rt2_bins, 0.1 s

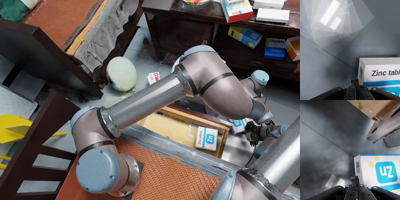R 438 -191 50, 12 40 -91, 83 47 31, 0. L 541 -116 51, -30 13 -95, -78 -60 17, 0. Camera 66 -2 1217, 30 32 -90, 38 -91 -19

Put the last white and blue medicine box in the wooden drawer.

0 128 123 152 129 129 133 254 127 125 152 128 129 134 255
